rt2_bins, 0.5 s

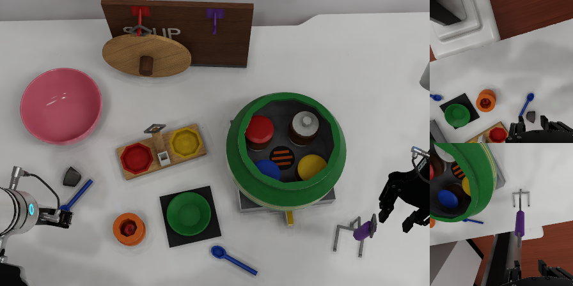R 243 -256 225, -49 36 -79, -37 -91 -19, 33. L 279 253 173, 18 -5 -98, 26 97 0, 32. Camera 99 11 1040, 31 -1 -95, -4 -100 0

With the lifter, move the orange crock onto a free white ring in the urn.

0 137 144 125 111 114 198 114 128 128 128 128 128 128 123
